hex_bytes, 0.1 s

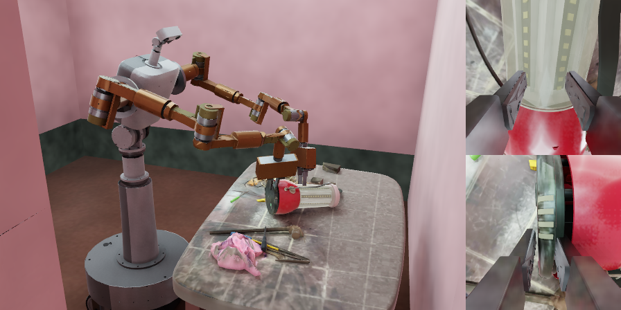R 166 734 1637, -5 93 36, 98 -3 20, 12. L 295 748 1710, -1 96 -26, 30 -25 -92, 31. Camera 872, 0 34 94, 100 0 0

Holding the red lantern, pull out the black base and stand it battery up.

8097F77F38347F3808FFF7FD803810800800800A3B
